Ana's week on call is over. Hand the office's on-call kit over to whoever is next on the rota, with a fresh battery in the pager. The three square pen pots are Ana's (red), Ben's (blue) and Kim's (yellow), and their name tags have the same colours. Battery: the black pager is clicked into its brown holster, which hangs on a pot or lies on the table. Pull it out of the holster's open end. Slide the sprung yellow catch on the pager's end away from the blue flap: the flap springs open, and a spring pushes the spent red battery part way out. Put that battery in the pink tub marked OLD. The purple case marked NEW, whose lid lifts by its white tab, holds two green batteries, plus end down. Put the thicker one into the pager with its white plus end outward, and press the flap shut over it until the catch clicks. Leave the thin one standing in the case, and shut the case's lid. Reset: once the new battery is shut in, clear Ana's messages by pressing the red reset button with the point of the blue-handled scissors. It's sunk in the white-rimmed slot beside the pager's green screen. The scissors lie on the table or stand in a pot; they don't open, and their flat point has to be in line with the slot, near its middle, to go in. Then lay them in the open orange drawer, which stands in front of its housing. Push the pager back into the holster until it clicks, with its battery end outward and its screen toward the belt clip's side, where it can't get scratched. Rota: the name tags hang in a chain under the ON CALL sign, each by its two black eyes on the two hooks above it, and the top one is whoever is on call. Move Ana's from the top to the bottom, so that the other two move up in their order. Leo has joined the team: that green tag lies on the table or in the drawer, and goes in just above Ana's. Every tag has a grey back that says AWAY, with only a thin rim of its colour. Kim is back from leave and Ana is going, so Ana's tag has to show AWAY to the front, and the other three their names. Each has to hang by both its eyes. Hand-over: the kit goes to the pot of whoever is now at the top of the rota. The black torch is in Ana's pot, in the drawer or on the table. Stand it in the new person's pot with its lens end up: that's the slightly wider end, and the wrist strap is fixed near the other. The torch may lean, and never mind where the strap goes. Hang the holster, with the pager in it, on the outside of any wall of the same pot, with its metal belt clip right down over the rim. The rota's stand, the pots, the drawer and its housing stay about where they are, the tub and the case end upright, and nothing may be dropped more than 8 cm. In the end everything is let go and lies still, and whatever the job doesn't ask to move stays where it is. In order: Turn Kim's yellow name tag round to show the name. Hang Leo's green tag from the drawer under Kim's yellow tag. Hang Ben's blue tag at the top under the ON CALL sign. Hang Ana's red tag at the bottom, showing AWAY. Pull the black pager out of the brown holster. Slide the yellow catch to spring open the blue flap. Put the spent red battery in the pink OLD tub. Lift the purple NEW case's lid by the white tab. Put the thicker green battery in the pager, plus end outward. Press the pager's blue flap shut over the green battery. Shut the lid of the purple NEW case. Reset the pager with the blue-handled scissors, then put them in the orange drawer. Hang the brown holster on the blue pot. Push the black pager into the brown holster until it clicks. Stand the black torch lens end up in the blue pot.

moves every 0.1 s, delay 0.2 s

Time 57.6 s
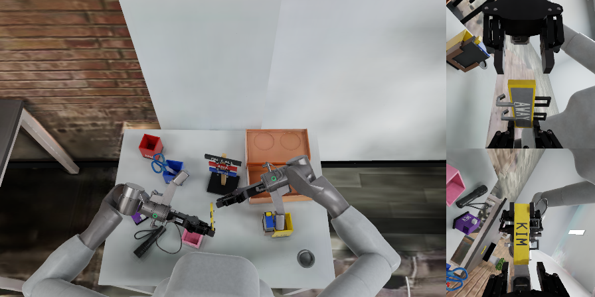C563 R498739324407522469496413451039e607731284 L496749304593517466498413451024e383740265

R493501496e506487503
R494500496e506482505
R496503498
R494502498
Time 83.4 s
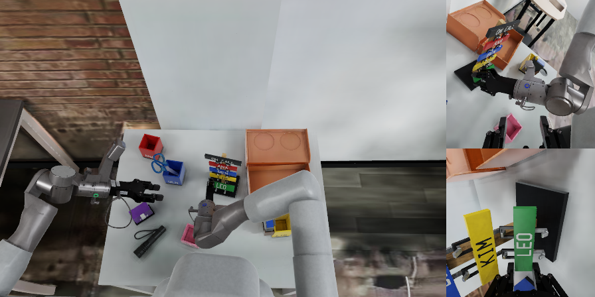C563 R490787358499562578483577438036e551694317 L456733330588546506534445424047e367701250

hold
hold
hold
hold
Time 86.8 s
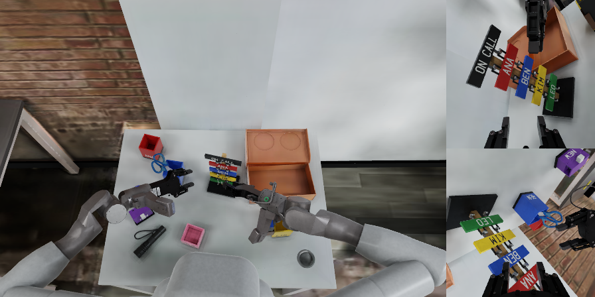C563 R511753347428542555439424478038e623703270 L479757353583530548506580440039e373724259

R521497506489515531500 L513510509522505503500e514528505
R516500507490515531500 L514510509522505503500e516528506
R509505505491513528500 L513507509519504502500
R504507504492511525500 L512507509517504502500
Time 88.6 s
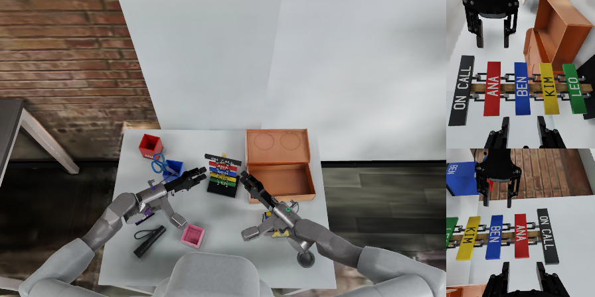C563 R518750351432503573503400507038e624711265 L489762359587511548495599485039e383740265

L507500504
L506502503
L506502503
L506502503
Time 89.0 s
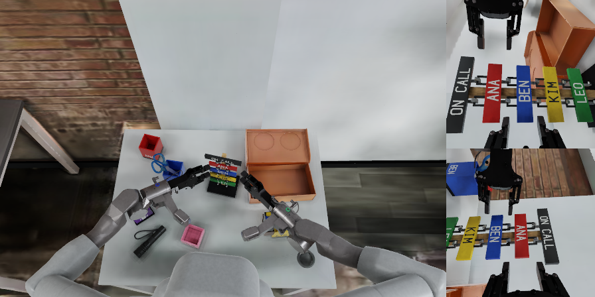C563 R518750351432503573503400507038e624711265 L491762361588511546496599484039e385741267

L506502504
L505502503
L503501502
hold
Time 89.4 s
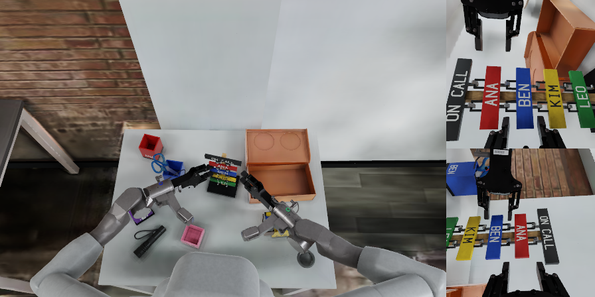C563 R518750351432503573503400507038e624711265 L494762362588511546496599484039e386743268

hold
hold
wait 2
L499501500500501500461
L499500500500501500461
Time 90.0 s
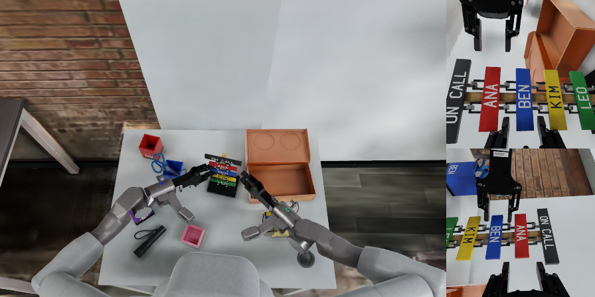C563 R518750351432503573503400507038e624711265 L494762362588511546496599484039e387743269

L500500499500500500474
L501500499500500500477
L501500499500500500477
L500500499500500500477
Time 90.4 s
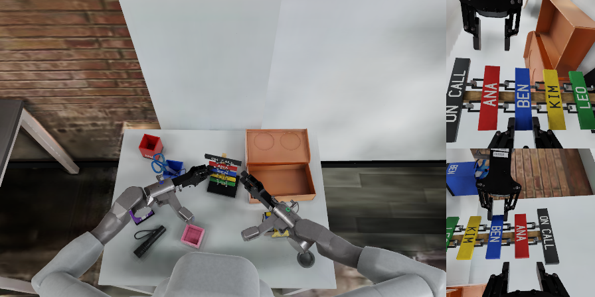C563 R518750351432503573503400507038e624711265 L494762362588511546496599484024e386743269

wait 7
L499498496
L498496493
L498494491
L498493491
L496496485
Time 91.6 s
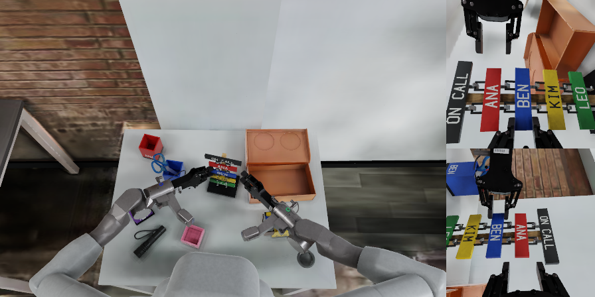C563 R518750351432503573503400507038e624711265 L493761360588511546496599484024e385741267

L495498482
L497500486
L497500488
L496501489
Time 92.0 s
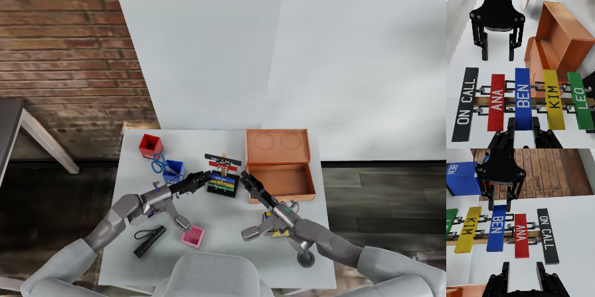C563 R518750351432503573503400507038e624711265 L492760354588512546495599484024e382739263

L496502490
L497501492
L497500493
L497501493
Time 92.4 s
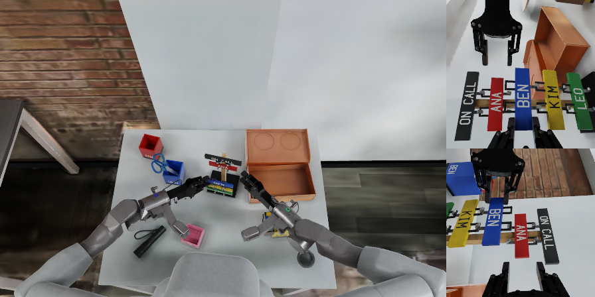C563 R518750351432503573503400507038e624711265 L491761350588512546495599484024e380737261

L497501493
L497501494
L499500496
hold
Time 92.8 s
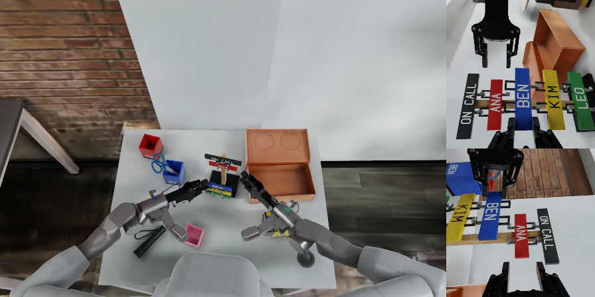C563 R518750351432503573503400507038e624711265 L489761347588512546495599484024e378736259

hold
hold
hold
hold
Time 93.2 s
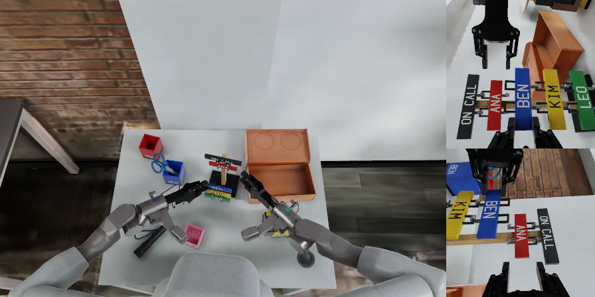C563 R518750351432503573503400507038e624711265 L489761347588512546495599484024e378735259

hold
hold
hold
hold
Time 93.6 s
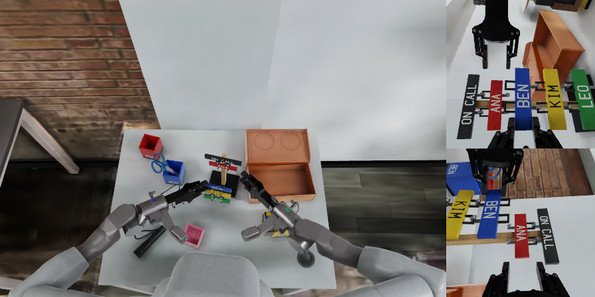C563 R518750351432503573503400507038e624711265 L489761347588511546496599484024e378735259

hold
hold
hold
hold
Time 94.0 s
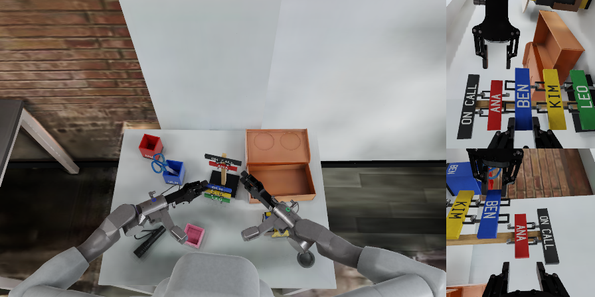C563 R518750351432503573503400507038e624711265 L489761347588511546496599484024e378735259

hold
hold
hold
hold
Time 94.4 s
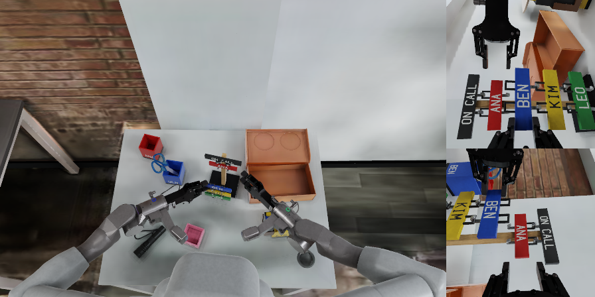C563 R518750351432503573503400507038e624711265 L489761347588511546496599484024e378735259

hold
hold
hold
hold
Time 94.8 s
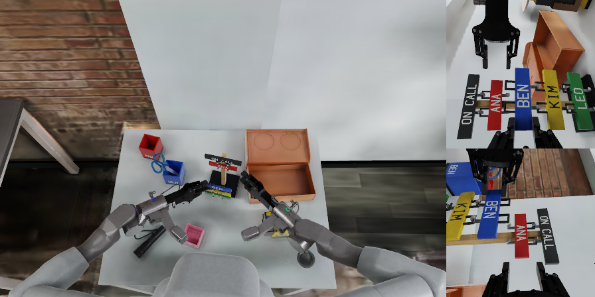C563 R518750351432503573503400507038e624711265 L489761347588511546496599484024e378735259

hold
hold
hold
hold
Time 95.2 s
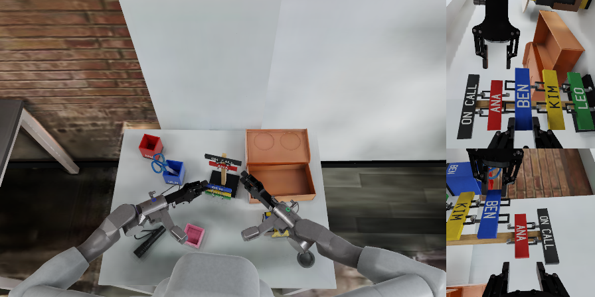C563 R518750351432503573503400507038e624711265 L489761347588511546496599484024e378735259

hold
hold
hold
hold
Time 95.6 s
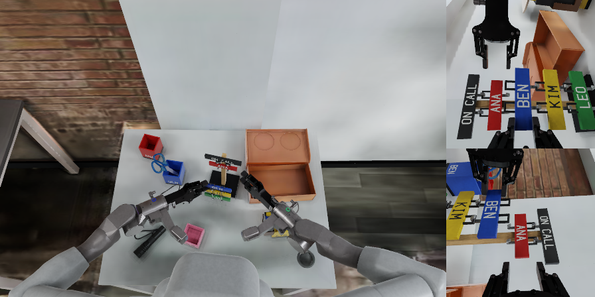C563 R518750351432503573503400507038e624711265 L489761347588511546496599484024e378735259

hold
hold
hold
hold
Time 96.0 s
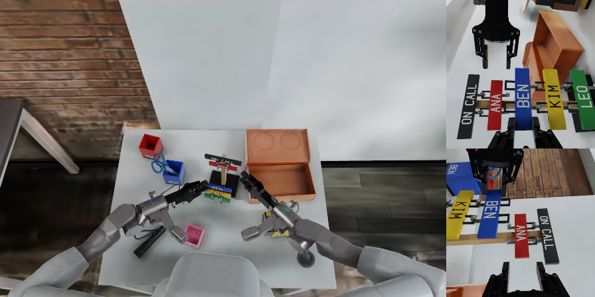C563 R518750351432503573503400507038e623712266 L489761347588511546496599484024e378735259

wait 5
R495501506500501499500
R491502512499502498500
R491500509
R493499508
R494500508
R494499508500501499500
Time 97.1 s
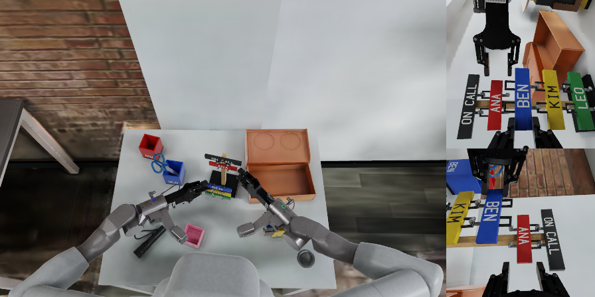C563 R514751355433505574501400508038e622713270 L489761347588511546496599484024e378735259

R496499506
R495498505
R495499506
R495498506
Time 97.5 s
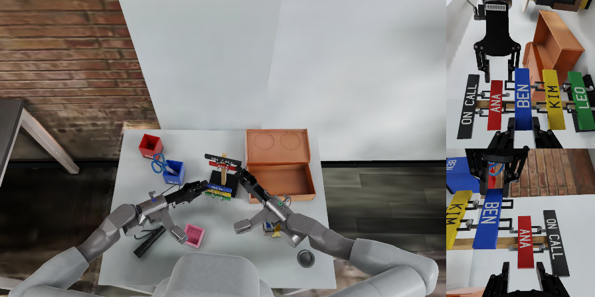C563 R512751357434506575501400508038e620714272 L489761347588511546496599484024e378735259

R495499506
R497499504
R499499502
hold
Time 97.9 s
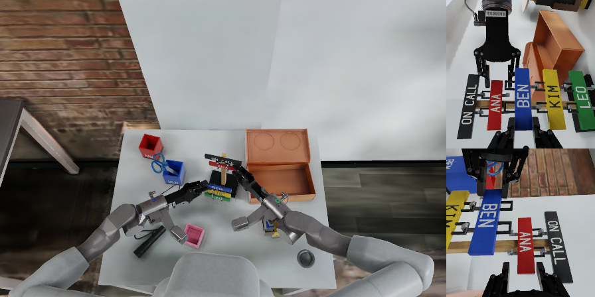C563 R511751359434506575501400508038e619715274 L489761347588511546496599484024e378735259

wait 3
R504499496
R507498492
R508499490
R505501493
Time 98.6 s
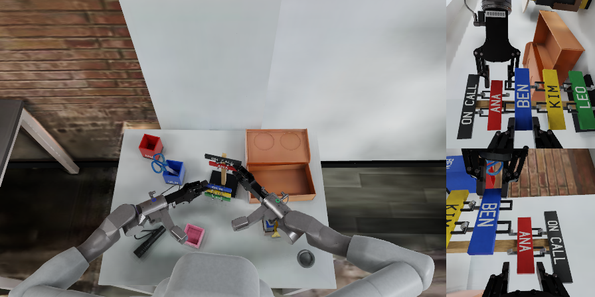C563 R512750358434505575501400507038e620714273 L489761347588511546496599484024e378735259

R504502494
R505502494
R506502493
R506502493
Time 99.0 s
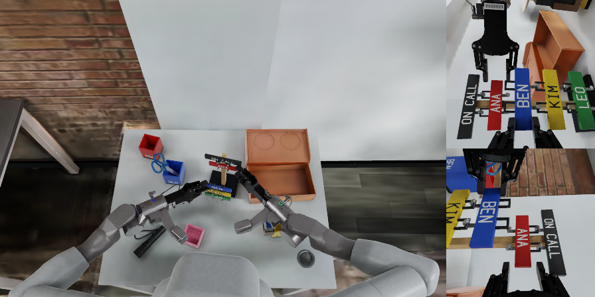C563 R514750356434505575501400507038e621713270 L489761347588511546496599484024e378735259

R506502492
R504502495
R502502497
R500501498
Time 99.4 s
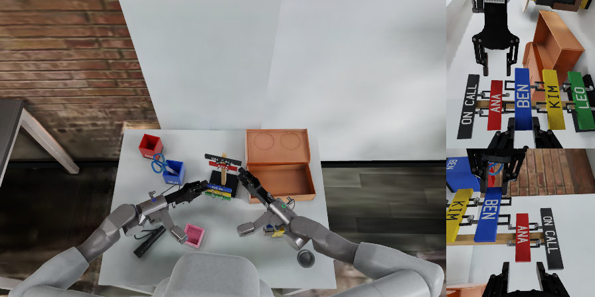C563 R516750354434505575501400508038e622713268 L489761347588511546496599484024e378735259

R500501498
R500502498
R501502498
R501502498
R501502498
R500501498
R500501499
R500501499
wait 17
Re501512490
Re500523481
R502502500e499528476
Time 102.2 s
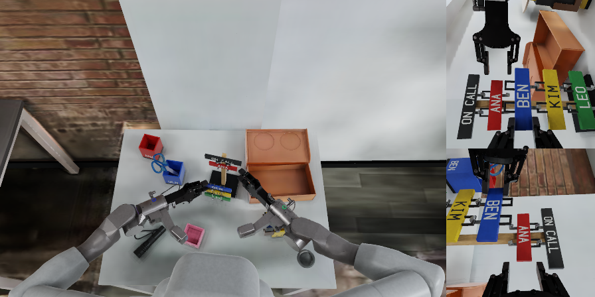C563 R515750354433505574500400507038e622715266 L489761347588511546496599484024e378735259

R502504499e497529476
R501504499e494529476
R501504499e492530476
R501503500e490529477
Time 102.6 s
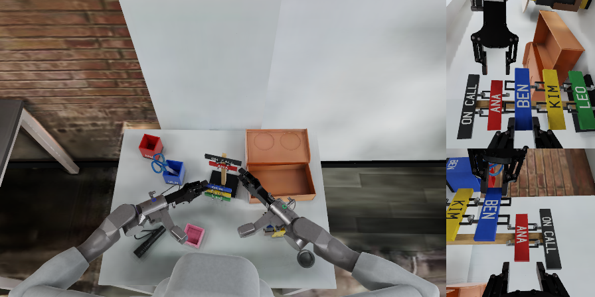C563 R516750354433505574500400507038e621725257 L489761347588511546496599484024e378735259

R501503501e488529477
R502502501e486528478
R502502501e484527478
R502501501e482527479
